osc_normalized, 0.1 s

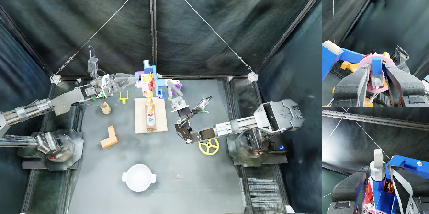R 157 -57 385, 88 32 36, 37 2 -93, 27. L 168 74 406, 22 -95 21, -79 -5 61, 18. Camera -251 -6 1043, 43 -2 -90, -2 -100 2

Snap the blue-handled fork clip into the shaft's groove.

[0.001, -0.001, -0.002, -0.001, 0.006, -0.003, -0.28, 0.000, 0.000, 0.000, 0.000, 0.000, 0.000, 0.00]
